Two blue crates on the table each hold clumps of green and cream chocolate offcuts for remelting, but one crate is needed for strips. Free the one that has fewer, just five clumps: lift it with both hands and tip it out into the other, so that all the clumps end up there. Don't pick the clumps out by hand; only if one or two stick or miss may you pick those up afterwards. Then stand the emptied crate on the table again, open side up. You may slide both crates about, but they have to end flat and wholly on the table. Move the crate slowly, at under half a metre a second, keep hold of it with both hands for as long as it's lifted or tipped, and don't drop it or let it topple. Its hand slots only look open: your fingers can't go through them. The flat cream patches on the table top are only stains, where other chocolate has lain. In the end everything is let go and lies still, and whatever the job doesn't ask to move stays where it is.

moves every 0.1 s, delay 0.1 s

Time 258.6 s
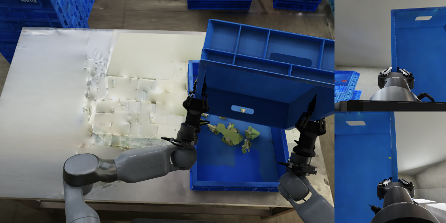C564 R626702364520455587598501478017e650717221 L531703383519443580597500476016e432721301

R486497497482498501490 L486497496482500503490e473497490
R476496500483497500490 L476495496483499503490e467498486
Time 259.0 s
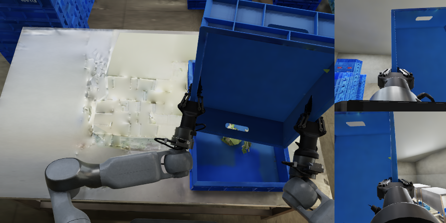C564 R619703364519480596598498480016e654699221 L524704382521467592597499477016e420719297

R464495503492497502490 L463493498492498502490
R465496504492497503490 L463493498492497501490e470498481
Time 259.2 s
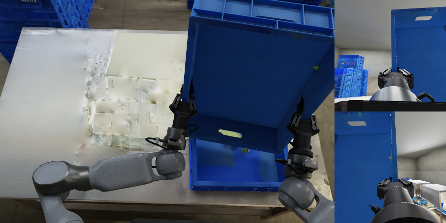C564 R613703365519486597598497481016e653703221 L518704381521473594598499478016e415718294

R465496504492498503490 L462494498492497501490e472500479
R464497504492498503490 L462495498492497501490
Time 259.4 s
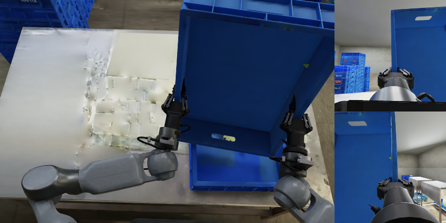C564 R607703365517493598598497482015e652713224 L512704381520480596598499480016e409717291

R463498505492498504490 L462495498492497501490
R464497505492498503490 L462494499492498501490
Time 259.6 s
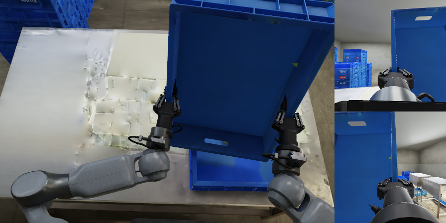C564 R600705366516502599599498484015e648722229 L504706380518488598598498481016e404716286

R463498506492497502490 L462495499492498502490
R463499506493497502490 L462496500492497502490e477493478
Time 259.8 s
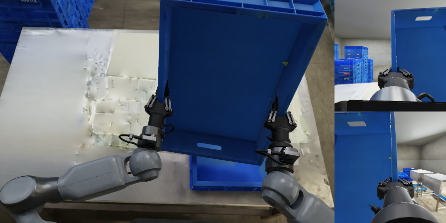C564 R591706367514511598599498486015e643731239 L496706379518498598598498482016e397713281

R464500506493498502490 L462498500492497501490e480496478
R464502507492498502490 L462501500492497501490
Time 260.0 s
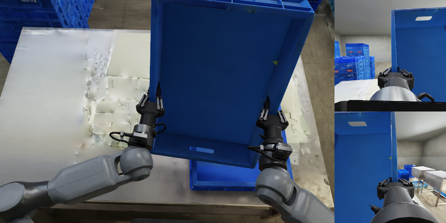C564 R585707367513518598599498487015e638736247 L489707379516505599599498484016e393711277

R463503507492498502490e482496547 L462504500492497501490
R464503507492498502490e485487545 L462503501492497501490
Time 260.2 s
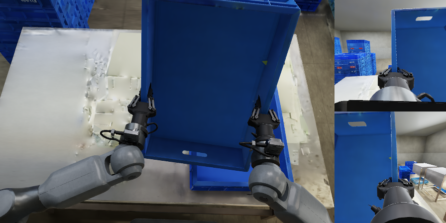C564 R578710368511526596599500488015e634736256 L482709378515513598599498486016e389709272

R465503507492498500490 L463503501492497502490
R465505507492498500490 L463504501492497502490
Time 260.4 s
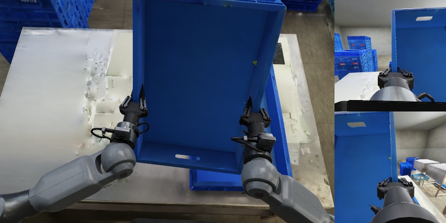C564 R573711369510531595599500489015e631734262 L477710378514518597599497486016e387708269

R465508507492498500490e510433535 L463506501492497501490
R468506507492497498490 L465507501492497501490
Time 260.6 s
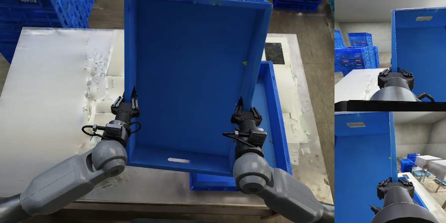C564 R565714370508538592599502490015e629728270 L469713378512525596599498489016e384706264

R472505507492497497490 L467507501492498501490e491496483
R471506508492498498490e492440526 L467506502492498501490
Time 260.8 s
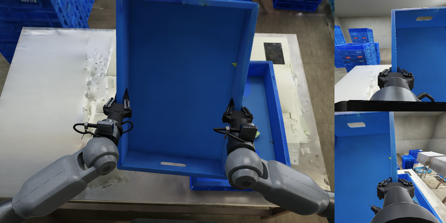C564 R559717370507545589600502492014e631713276 L463715377510532594599498490017e382704260

R469509509493498498490 L466509502492497501490
R469510509493498498490 L465510502492497501490
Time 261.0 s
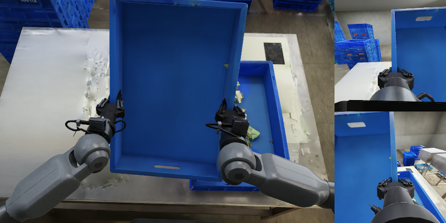C564 R553719371505551586600501493014e629703281 L457718377509539592600498491016e380704257

R468513508492498499490e478473523 L465511502492497501490
R469513508492498499490 L466512502492497501490
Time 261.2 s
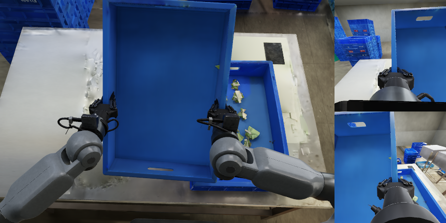C564 R547722372504557582600501494014e625698285 L451721376508545589600498493017e379702254

R469513509492497499490 L466512502492498501490
R469516508492497499490 L466514502492498500490
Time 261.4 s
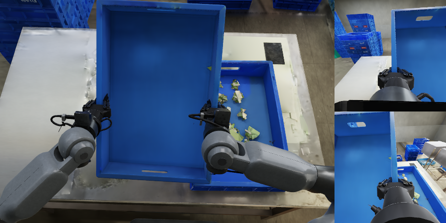C564 R541725372503562578600501495014e621694289 L445724376506551586600498494017e378702252

R469518508492498500490e475480518 L466515502492497500490
R469519508492498499490e474476516 L466515502492497501490
